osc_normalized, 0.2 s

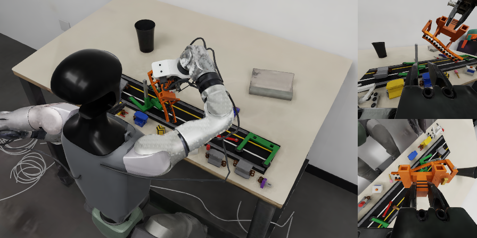R 311 22 188, 1 51 -86, 62 67 41, 18. L 221 156 112, 96 -28 1, -28 -96 1, 21. Camera -354 -464 923, 56 39 -73, 57 -82 0

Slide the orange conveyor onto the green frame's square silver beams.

[0.010, 0.074, 0.048, 0.135, 0.147, -0.108, 1.00, 0.000, 0.000, 0.000, 0.000, 0.000, 0.000, 0.52]
